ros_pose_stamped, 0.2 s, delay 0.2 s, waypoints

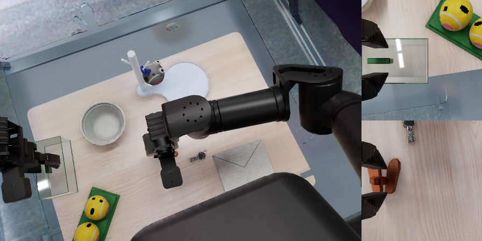R 288 13 37, 3 0 -100, 14 99 0, 42. L 360 342 99, -6 0 -100, 14 99 0, 44. Camera 146 8 904, 23 -10 -97, -38 -92 0
right_pose: {position: {x: 0.2880, y: 0.0126, z: 0.0372}, orientation: {x: 0.069, y: 0.998, z: -0.001, w: 0.015}}
right_gripper: {position: 0.0419}
left_pose: {position: {x: 0.3599, y: 0.3420, z: 0.0990}, orientation: {x: -0.069, y: -0.997, z: 0.000, w: 0.029}}
left_gripper: {position: 0.0440}

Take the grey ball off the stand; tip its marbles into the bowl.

right_pose: {position: {x: 0.2911, y: 0.0112, z: 0.0752}, orientation: {x: 0.067, y: 0.998, z: -0.001, w: 0.016}}
right_gripper: {position: 0.0425}
left_pose: {position: {x: 0.3538, y: 0.3399, z: 0.1225}, orientation: {x: -0.074, y: -0.997, z: 0.000, w: 0.031}}
left_gripper: {position: 0.0847}
